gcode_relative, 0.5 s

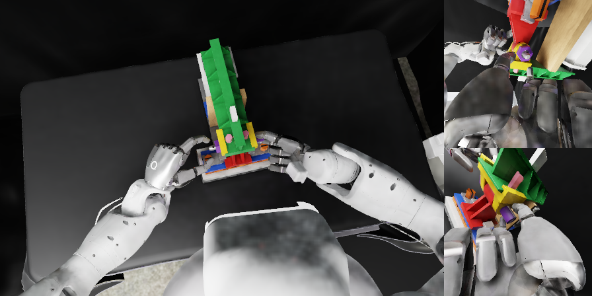R 422 -73 166, 43 90 -2, 5 0 100, 31, tips -45 -76 196, -41 -115 196, -23 -78 94, -2 -80 88, 17 -86 79. L 405 60 176, 31 -85 -43, 88 9 47, 40, tips -56 71 191, -53 122 192, -27 82 91, -7 83 86, 12 89 76. Camera 188 52 1101, 23 -3 -97, -13 -99 0

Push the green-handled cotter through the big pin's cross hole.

T1 G91 G1 X0.0 Y0.0 Z0.0 A0.0 B0.0 C0.0 S33.5
T2 G91 G1 X-5.0 Y11.4 Z3.4 A1.0 B1.0 C0.0 S42.7
